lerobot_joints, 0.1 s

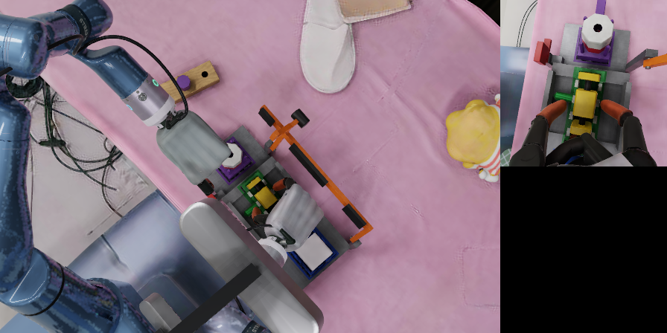R joints 75 -116 18 -94 -7 85 -34, 338 71 73, -9 38 -92, 99 13 -4, 46, tips 29 97 122, 23 135 140, 4 69 73, -14 77 68, -33 79 67. L joints -69 -54 27 -85 131 75 -14, 271 188 209, -4 -1 -100, -2 -100 1, 59, tips -16 84 130, -3 135 152, 7 71 81, 25 77 72, 45 80 77. Camera 223 -9 1374, 10 11 -99, 74 -67 0
{"right_j1.pos": 75.0, "right_j2.pos": -116.2, "right_j3.pos": 18.5, "right_j4.pos": -94.0, "right_j5.pos": -7.1, "right_j6.pos": 84.8, "right_j7.pos": -34.4, "right_grip.pos": 44, "right_thumb_x.pos": 28.6, "right_thumb_y.pos": 97.3, "right_thumb_z.pos": 122.2, "right_index_x.pos": 22.6, "right_index_y.pos": 134.8, "right_index_z.pos": 140.3, "right_middle_x.pos": 3.6, "right_middle_y.pos": 69.1, "right_middle_z.pos": 73.4, "right_ring_x.pos": -13.6, "right_ring_y.pos": 77.3, "right_ring_z.pos": 67.6, "right_little_x.pos": -32.5, "right_little_y.pos": 79.4, "right_little_z.pos": 67.3, "left_j1.pos": -69.4, "left_j2.pos": -53.5, "left_j3.pos": 26.8, "left_j4.pos": -85.2, "left_j5.pos": 130.8, "left_j6.pos": 74.7, "left_j7.pos": -14.3, "left_grip.pos": 60, "left_thumb_x.pos": -16.5, "left_thumb_y.pos": 83.7, "left_thumb_z.pos": 129.5, "left_index_x.pos": -3.4, "left_index_y.pos": 135.1, "left_index_z.pos": 151.7, "left_middle_x.pos": 7.0, "left_middle_y.pos": 71.3, "left_middle_z.pos": 80.7, "left_ring_x.pos": 24.7, "left_ring_y.pos": 76.8, "left_ring_z.pos": 71.6, "left_little_x.pos": 45.0, "left_little_y.pos": 79.6, "left_little_z.pos": 77.0}

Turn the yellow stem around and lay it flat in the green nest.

{"right_j1.pos": 75.2, "right_j2.pos": -116.6, "right_j3.pos": 18.4, "right_j4.pos": -93.2, "right_j5.pos": -7.0, "right_j6.pos": 84.5, "right_j7.pos": -34.3, "right_grip.pos": 29, "right_thumb_x.pos": 28.5, "right_thumb_y.pos": 100.8, "right_thumb_z.pos": 118.2, "right_index_x.pos": 22.6, "right_index_y.pos": 129.6, "right_index_z.pos": 139.5, "right_middle_x.pos": 3.6, "right_middle_y.pos": 69.1, "right_middle_z.pos": 73.4, "right_ring_x.pos": -13.6, "right_ring_y.pos": 77.3, "right_ring_z.pos": 67.5, "right_little_x.pos": -32.5, "right_little_y.pos": 79.4, "right_little_z.pos": 67.3, "left_j1.pos": -69.4, "left_j2.pos": -53.5, "left_j3.pos": 26.8, "left_j4.pos": -85.2, "left_j5.pos": 130.8, "left_j6.pos": 74.7, "left_j7.pos": -14.3, "left_grip.pos": 67, "left_thumb_x.pos": -16.5, "left_thumb_y.pos": 83.9, "left_thumb_z.pos": 129.4, "left_index_x.pos": -3.3, "left_index_y.pos": 134.3, "left_index_z.pos": 151.6, "left_middle_x.pos": 7.0, "left_middle_y.pos": 71.3, "left_middle_z.pos": 80.6, "left_ring_x.pos": 24.7, "left_ring_y.pos": 76.8, "left_ring_z.pos": 71.6, "left_little_x.pos": 45.1, "left_little_y.pos": 79.6, "left_little_z.pos": 77.2}
